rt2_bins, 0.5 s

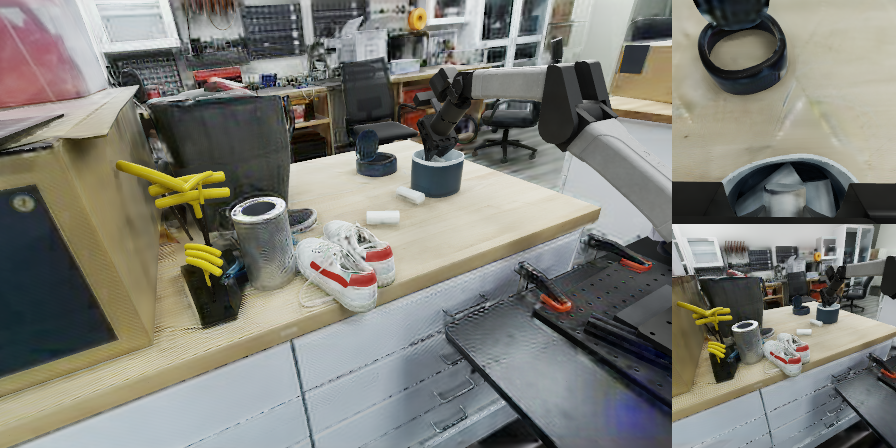R 629 -37 87, 66 -4 -75, -7 -100 0, 26. Camera -95 582 404, 81 -34 -48, -42 -90 -8

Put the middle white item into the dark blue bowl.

0 127 128 129 129 127 128 255
